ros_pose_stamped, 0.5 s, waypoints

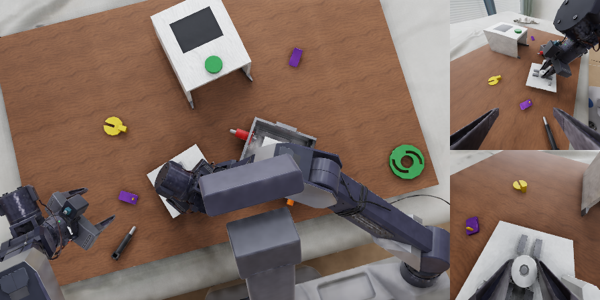R 282 94 71, 36 22 -91, 54 -84 1, 30. L 266 274 190, 27 -55 -79, -85 -52 7, 77. Camera 136 39 1342, 15 -4 -99, -28 -96 0
right_pose: {position: {x: 0.2823, y: 0.0936, z: 0.0714}, orientation: {x: -0.936, y: -0.278, z: -0.206, w: 0.056}}
right_gripper: {position: 0.0300}
left_pose: {position: {x: 0.2657, y: 0.2737, z: 0.1895}, orientation: {x: 0.829, y: -0.455, z: 0.265, w: 0.187}}
left_gripper: {position: 0.0774}

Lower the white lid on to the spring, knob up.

right_pose: {position: {x: 0.2821, y: 0.0941, z: 0.0821}, orientation: {x: -0.930, y: -0.281, z: -0.227, w: 0.064}}
right_gripper: {position: 0.0000}
left_pose: {position: {x: 0.2657, y: 0.2735, z: 0.1898}, orientation: {x: 0.829, y: -0.456, z: 0.265, w: 0.187}}
left_gripper: {position: 0.0780}
